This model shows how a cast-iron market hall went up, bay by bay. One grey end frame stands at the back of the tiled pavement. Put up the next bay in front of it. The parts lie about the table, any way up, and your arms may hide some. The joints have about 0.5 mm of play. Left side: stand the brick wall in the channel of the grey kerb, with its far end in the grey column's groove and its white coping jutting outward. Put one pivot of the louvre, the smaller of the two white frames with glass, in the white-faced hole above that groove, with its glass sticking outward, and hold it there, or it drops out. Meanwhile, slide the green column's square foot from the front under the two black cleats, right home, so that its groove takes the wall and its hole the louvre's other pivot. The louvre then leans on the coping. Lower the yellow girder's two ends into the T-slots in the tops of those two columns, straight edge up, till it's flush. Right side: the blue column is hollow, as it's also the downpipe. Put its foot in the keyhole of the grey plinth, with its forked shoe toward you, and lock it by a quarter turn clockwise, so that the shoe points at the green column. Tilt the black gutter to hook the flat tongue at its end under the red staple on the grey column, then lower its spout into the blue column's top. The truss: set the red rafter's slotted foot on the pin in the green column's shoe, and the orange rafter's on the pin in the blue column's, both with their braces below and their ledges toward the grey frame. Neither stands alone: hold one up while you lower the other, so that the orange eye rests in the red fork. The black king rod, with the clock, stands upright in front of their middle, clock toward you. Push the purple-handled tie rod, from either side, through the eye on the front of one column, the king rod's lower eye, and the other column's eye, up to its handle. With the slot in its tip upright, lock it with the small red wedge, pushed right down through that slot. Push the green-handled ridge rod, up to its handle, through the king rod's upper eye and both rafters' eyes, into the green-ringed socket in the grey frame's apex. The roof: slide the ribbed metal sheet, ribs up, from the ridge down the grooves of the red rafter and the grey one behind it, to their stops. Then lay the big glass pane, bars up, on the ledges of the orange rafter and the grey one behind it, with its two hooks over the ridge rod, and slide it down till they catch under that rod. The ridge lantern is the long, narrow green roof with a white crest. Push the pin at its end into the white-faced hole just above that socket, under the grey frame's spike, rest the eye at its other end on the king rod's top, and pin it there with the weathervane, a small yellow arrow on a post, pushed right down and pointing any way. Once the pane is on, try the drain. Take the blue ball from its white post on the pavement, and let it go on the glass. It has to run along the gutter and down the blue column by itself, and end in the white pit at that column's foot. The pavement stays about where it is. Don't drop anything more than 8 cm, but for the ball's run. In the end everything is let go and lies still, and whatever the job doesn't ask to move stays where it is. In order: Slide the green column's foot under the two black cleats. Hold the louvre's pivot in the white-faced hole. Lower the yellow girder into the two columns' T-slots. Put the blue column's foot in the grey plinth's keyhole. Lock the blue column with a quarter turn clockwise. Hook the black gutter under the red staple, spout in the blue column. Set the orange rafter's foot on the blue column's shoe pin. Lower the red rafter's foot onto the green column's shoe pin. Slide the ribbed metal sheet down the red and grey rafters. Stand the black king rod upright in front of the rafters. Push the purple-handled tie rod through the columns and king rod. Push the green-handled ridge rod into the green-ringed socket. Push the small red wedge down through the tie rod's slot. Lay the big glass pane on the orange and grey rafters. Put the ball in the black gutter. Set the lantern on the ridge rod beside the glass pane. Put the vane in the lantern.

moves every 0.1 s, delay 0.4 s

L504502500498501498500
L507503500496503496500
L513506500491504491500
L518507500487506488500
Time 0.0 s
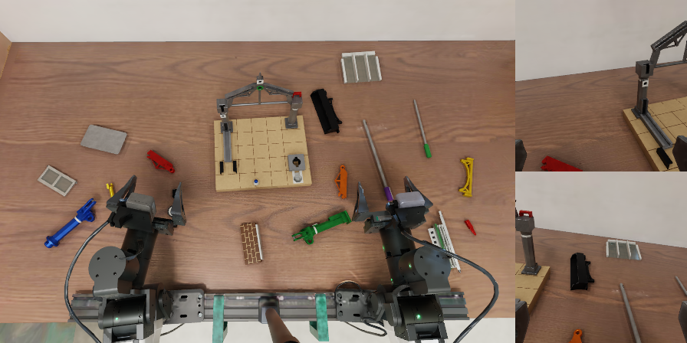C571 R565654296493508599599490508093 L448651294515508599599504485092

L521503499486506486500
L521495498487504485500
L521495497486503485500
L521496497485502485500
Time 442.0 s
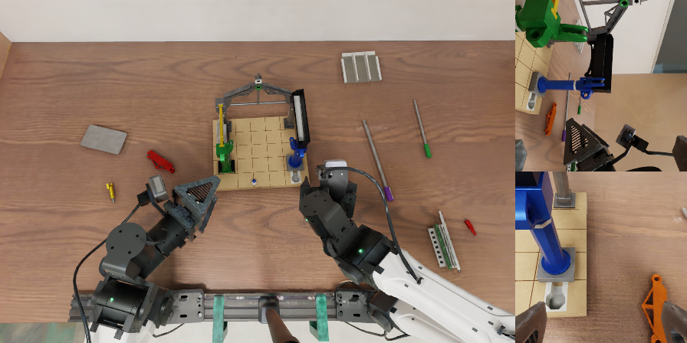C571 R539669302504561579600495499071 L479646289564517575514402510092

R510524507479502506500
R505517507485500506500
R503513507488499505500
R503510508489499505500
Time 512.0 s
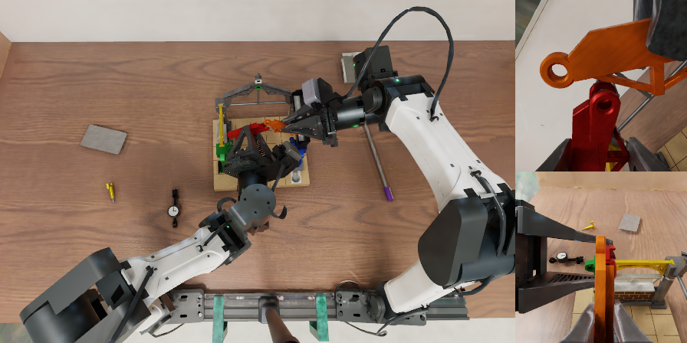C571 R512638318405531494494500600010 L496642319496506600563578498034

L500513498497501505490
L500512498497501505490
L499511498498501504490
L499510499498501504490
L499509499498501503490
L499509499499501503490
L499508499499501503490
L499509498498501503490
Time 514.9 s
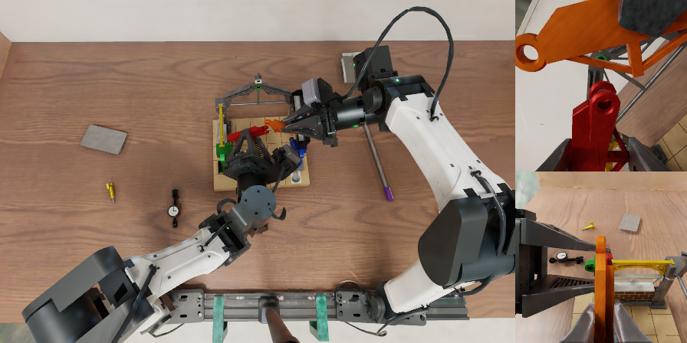C571 R512638318405531494494500600010 L496645319496508600560580496034

L500501500
L500503499
L500503499
L500503499
L500503499
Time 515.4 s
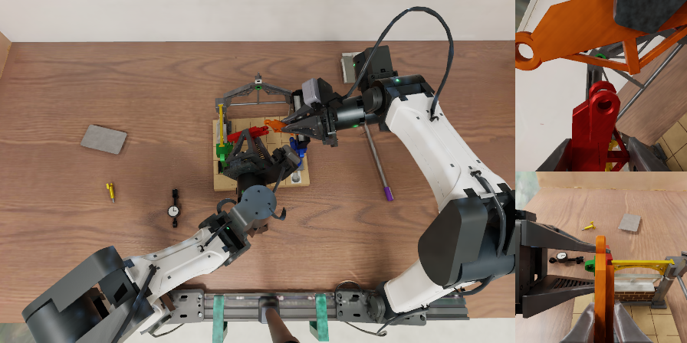C571 R512638318405531494494500600010 L496645319496508600559581496034

L500503499
L500503499
L500503499
L500502500
hold
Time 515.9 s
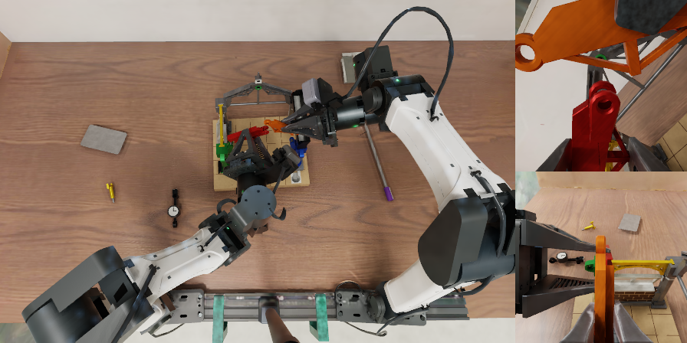C571 R512638318405531494494500600010 L496645319497508600559581496034

hold
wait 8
L498503500
L496505501500499499490
L495507501
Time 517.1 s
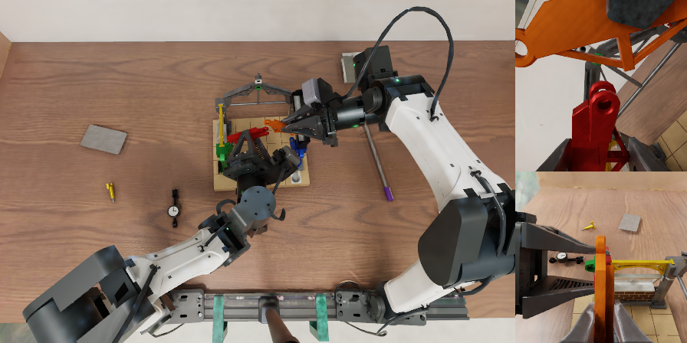C571 R512638318405531494494500600010 L496646318497508600559581495034

L495507501
L494507501
L494508501
L494508502
L496507501
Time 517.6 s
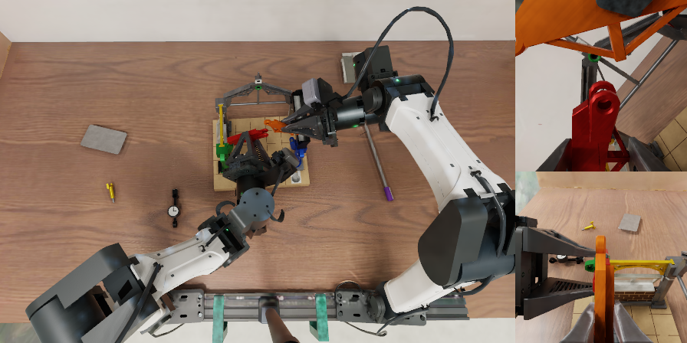C571 R512638318405531494494500600010 L496647318497508600559580495034

L497505501
L497502501
L498502501
L498502501
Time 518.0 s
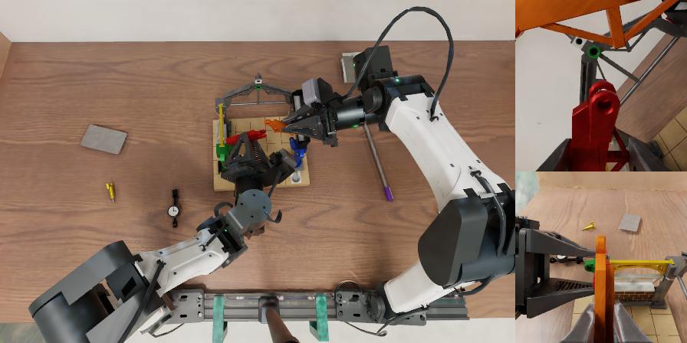C571 R512638318405531494494500600010 L495649318497508600559580495034

L497502501
L498502501
L498502501
L498502501
L498502501
L498502501
L498502501
L498502501
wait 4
